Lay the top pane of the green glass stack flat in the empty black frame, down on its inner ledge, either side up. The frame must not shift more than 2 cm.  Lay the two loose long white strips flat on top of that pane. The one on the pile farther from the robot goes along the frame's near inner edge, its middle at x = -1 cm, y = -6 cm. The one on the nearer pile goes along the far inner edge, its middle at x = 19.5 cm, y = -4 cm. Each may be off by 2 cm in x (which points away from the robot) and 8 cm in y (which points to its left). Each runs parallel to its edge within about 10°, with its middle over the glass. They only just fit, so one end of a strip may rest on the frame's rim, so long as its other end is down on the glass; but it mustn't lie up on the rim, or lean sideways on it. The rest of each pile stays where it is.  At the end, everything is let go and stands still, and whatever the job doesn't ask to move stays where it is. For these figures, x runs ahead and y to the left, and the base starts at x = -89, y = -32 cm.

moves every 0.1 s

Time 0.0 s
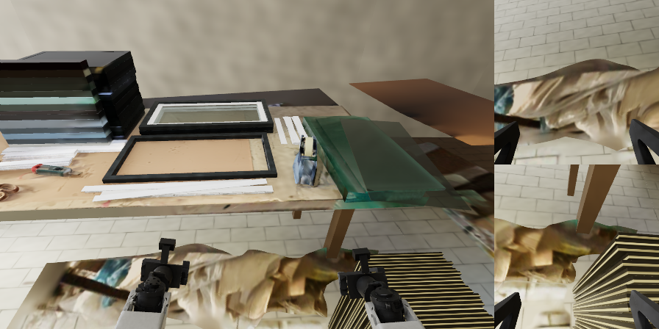C535 R586685362508562578599485502089e578654211 L436679367491559580599515500090e445653215 E500536

R502499492500500504500 L497497498498503501500
R504496485501501508500 L495495496496506503500
R510494467502503516491 L486487492493512507500
R512494453502503522491 L480481489490516510500
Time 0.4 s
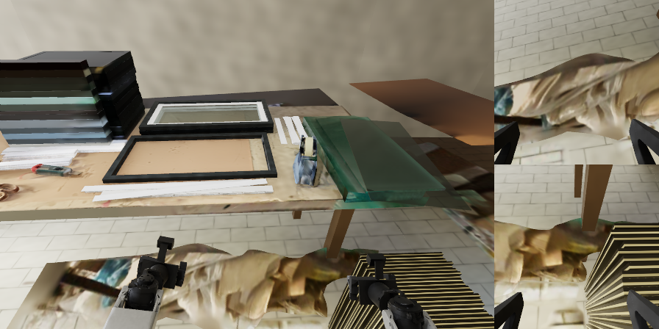C535 R590682357501561579600497501085e578653206 L435677366496563578598517491090e439652215 E500536

R513495442502503526487 L474476486487520512500e413473506
R512495439502503527492 L470471485486524514500e399461511
R513493440502503527488 L468466483483528515500e386446517
R512493441502503528493e493487451 L464462480481531517500e376429522
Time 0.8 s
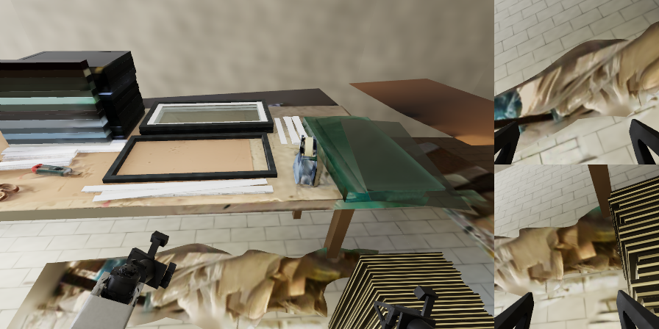C535 R597678334482554582594535498068e574650185 L430671363504570571593523471090e418646217 E500536

R514493441502503528489e496484452 L459458476478535519500e367411527
R515495439501503527492 L454453472476538521500e363392532
R517494440501504526488 L449449468473542523500e362375536
R512494441502503528492e501478456 L443445464470545526500e365361540
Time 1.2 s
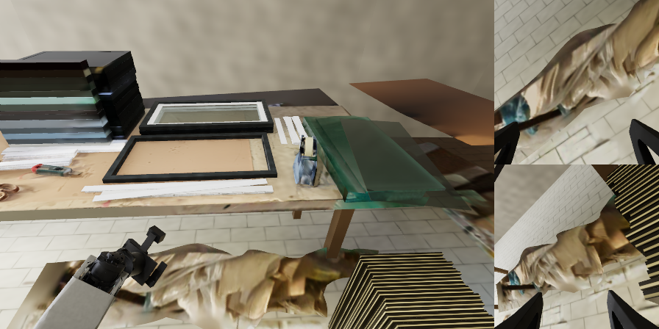C535 R605673310467540586573568496053e571644168 L427665361511577563583527452090e399636221 E500536

R512494442502503529488e509475454 L436441460468548528500e371350542
R518494438501502528492 L429436456465551530500e380344542
R523496437500503526489 L420432452463553533500e390343541
R517496440501503527493e508471461 L412429448461554535500e402347539
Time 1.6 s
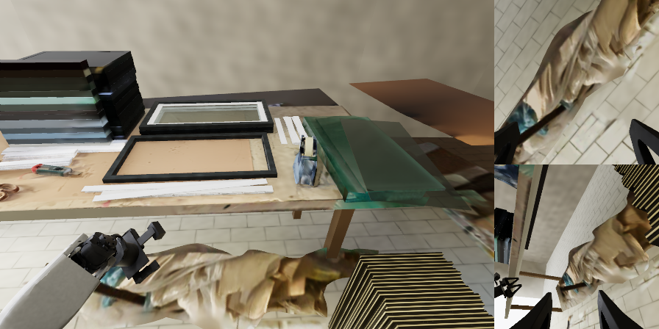C535 R612667284457517589535594499035e573633150 L427657359519585549562528427090e381619229 E500536

R513495445501503527489e513469461 L404427446461553536500e415355535
R515496442500502526493e516467463 L398426444461552537500e428366530
R515499456499502518494 L398431446464545536500e441381523
R508501472499501512500 L401438450468538533500e452398516
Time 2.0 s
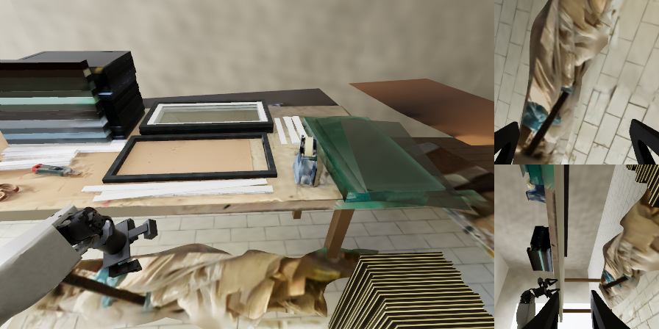C535 R617666265457503590506600499026e577623139 L422649354519593532534524409090e370603236 E500536

R502499491501500506500e514488490 L412447457473529528500e463417509
R498500498e513492494 L425457465479520523500e472435504
L440467475485512518500e481453501
L460477487492506511500e488471499
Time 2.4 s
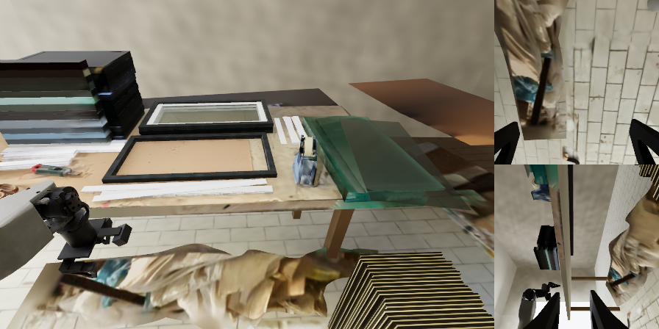C535 R618665263456500590501600500024e581620136 L402637343502600507506507400090e362584239 E500536

L482488500499501504500
L497500501
L501506498
L501504499
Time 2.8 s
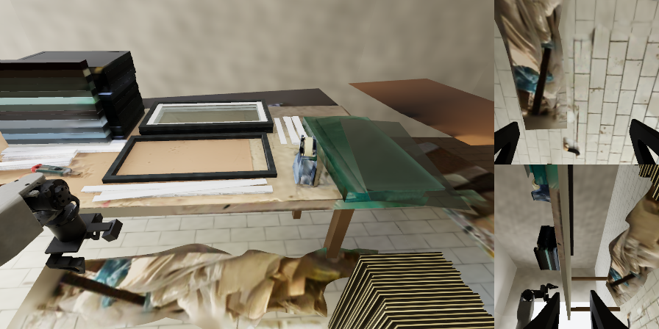C535 R618665263457500590501600500024e581620136 L399634344500600507507507400090e361581239 E500536

L500504499
L500504499
L500503500
hold
hold
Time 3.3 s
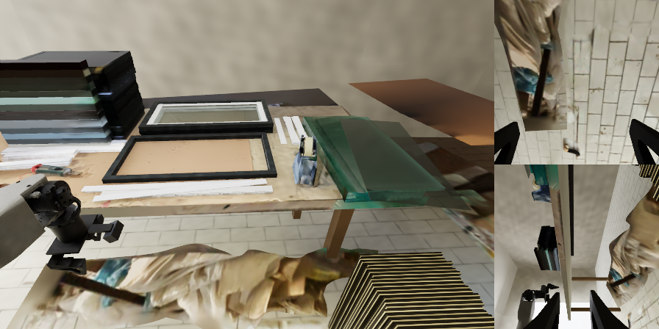C535 R618665263457500590501600500024e580620136 L400635343500600506506506400090e361581239 E500536

hold
hold
R500493500e500493500 L500493500e500493500
R500486500e500486500 L500486500e500486500
R499482500e500480501 L498479502e500481499
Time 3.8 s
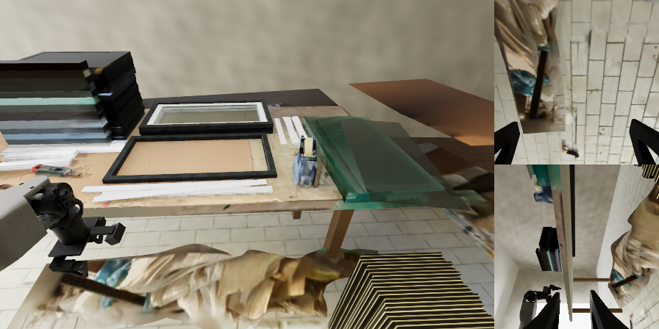C535 R618664264457499590500600501024e580620136 L401637343500600505505505400090e361581239 E500536

R500479499e500476501 L497473502e500476499
R500477500e500476501 L499475501e500476499
R500478500e500476502 L498477501e501477499
R500477500e500474502 L498475501e501477499
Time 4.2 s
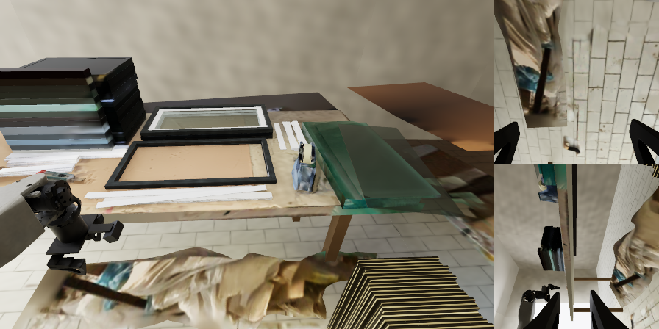C535 R620666263457500590501600500024e583622135 L402636342500600506506506400090e363582238 E500536

R501477499e500474501 L499476500e501476499
R500477500e500476501 L501478499e500477500
R500477500e500477500 L500477500e500478500
R500478501e500477501 L499477502e501478500
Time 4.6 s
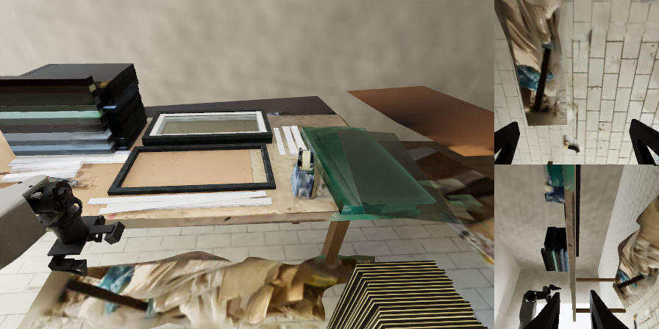C535 R618665262457499590500600501024e582621135 L401636341500600506506506400090e362582237 E500536

R500478500e500475501 L498475502e501477499
R500477499e500475500 L499476500e500476499
R500477500e500477500 L500477500e500477500
R499478500e500477501 L499477501e501478500
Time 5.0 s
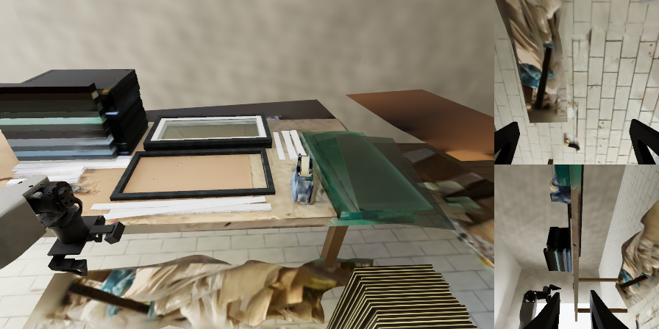C536 R621665261457499590500600501024e585622133 L404637340500600506506506400090e365582236 E500536

R500477500e500475501 L497474502e501477499
R500477500e500475501 L499476500e501477499
R500478500e500476501 L499478500e501478499
R500477499e499474502 L499476501e501476499
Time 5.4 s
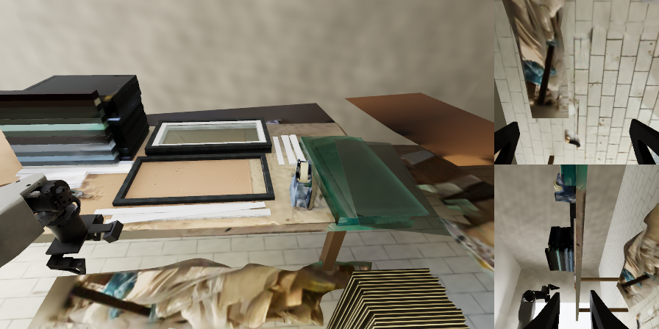C536 R626666264455500590501600500024e591622136 L407637340500600506507506400090e370583235 E500536

R500476499e500474501 L499477500e501476499
R500477500e500476500 L500477500e500477500
R500478500e500477502 L499477501e501478499
R500478500e500475502 L499475501e501477499
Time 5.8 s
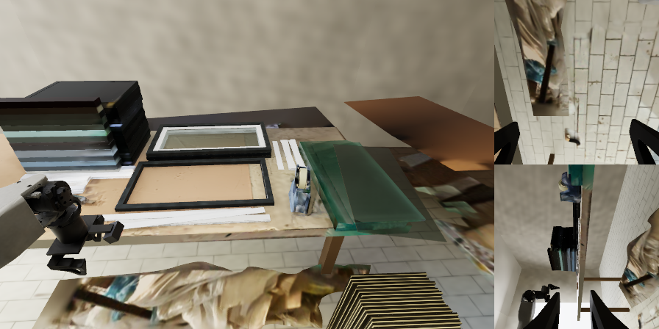C536 R621666261457500590501600500024e584622134 L402637341500600506506506400090e364583237 E500536

R501477500e500475501 L499476500e500476499
R500477501e500477500 L500478500e500477500
R500477500e500477500 L500477501e500478500
R499478500e500477501 L499476502e501479500
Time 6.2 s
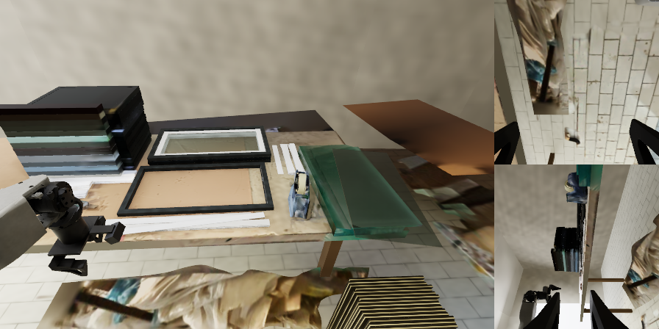C536 R619668263457499590500600501024e582625136 L401640341500600505506505400090e362585237 E500536

R500478499e500474501 L498474502e501477499
R500476499e500475500 L499477499e500476499
R500477500e500477500 L500478499e500477500
R500478500e500477501 L499478501e501478500
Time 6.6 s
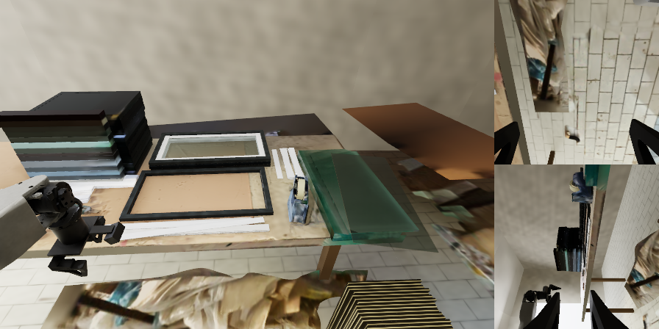C536 R618669261457499591500600501024e580625134 L401640342500600505505505400090e361586238 E500536

R500478500e500475501 L498474502e501477500
R500477500e500475500 L499475501e500476500
R500476501e500477500 L500478500e500478500
R499477500e500477500 L500477501e500478500
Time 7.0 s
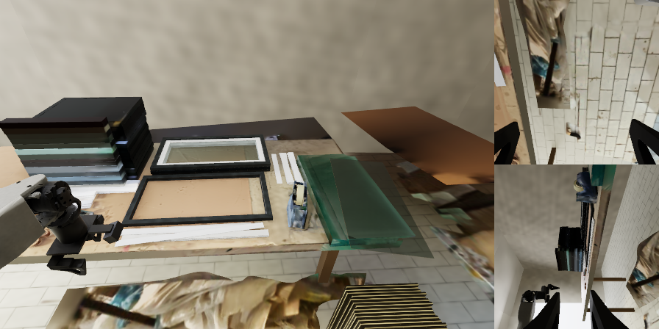C535 R620667259457500590501600500024e583623132 L401638338500600506506506400090e363583233 E500536

R500478500e500477500 L500477500e500478500
R500478500e500478500 L499477500e500478500
R500478500e500478500 L499478500e500478500
R499480500e500479501 L499479501e501480500
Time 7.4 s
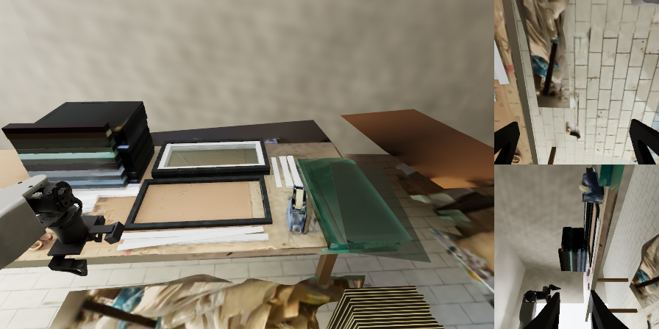C535 R622667264456499590500600501024e586623136 L403638339500600506507505400090e365584235 E500536

R500486500e500483501 L498484501e501485499
R500492500e500490500 L499491500e500491499
R500497500e500497500 L501498499e500497500
Re500498500 Le500499500
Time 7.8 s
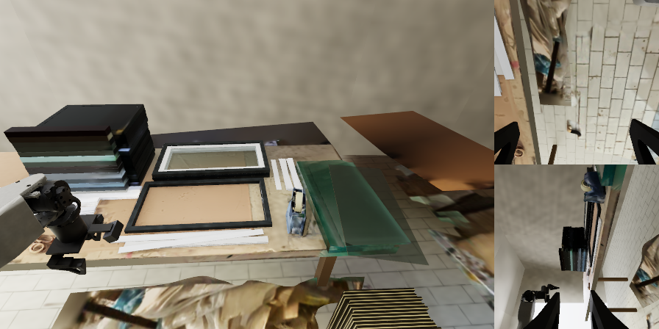C535 R620664263457500590501600500024e583620136 L402634343500600506506506400090e363580238 E500536

Re500499500 Le500499500
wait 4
B505501500
B510501500
B515501500
B518501500
B520502500
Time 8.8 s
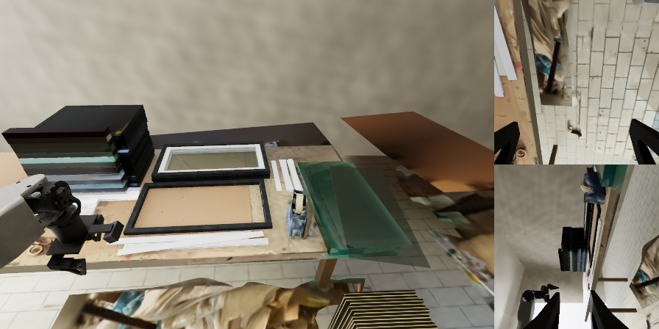C535 R622671262458500591501600500024e583626135 L405641345500600506504506400090e365587241 E500536

B520502500
B520502500
B520503500
B520503500
